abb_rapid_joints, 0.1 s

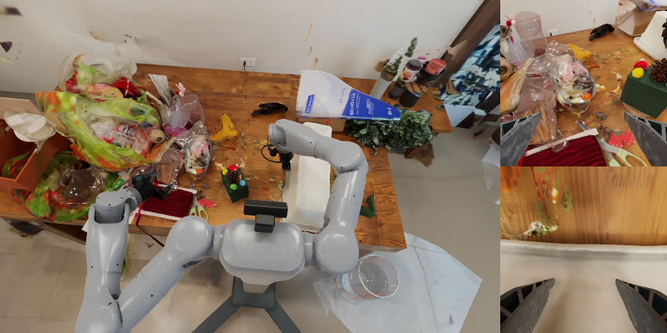R joints 9 -74 -34 -72 29 52 67, 466 -117 94, -1 -26 -97, 100 -4 0, 59. L joints -2 54 6 -128 -62 24 -45, 256 392 257, 74 -33 -58, -40 -92 0, 83. Camera -169 26 1181, 49 3 -87, 8 -100 1
T_ROB_R: MoveAbsJ [9.4,-74.3,-33.7,-72.0,29.1,51.9,67.1], vmax, fine, tool0;
T_ROB_R: g_MoveTo 59.2;
T_ROB_L: MoveAbsJ [-2.2,54.2,5.6,-128.2,-61.9,24.5,-44.5], vmax, fine, tool0;
T_ROB_L: g_MoveTo 82.6;

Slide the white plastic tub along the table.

T_ROB_R: MoveAbsJ [10.2,-71.4,-34.4,-74.0,28.6,51.1,66.6], vmax, fine, tool0;
T_ROB_R: g_MoveTo 58.4;
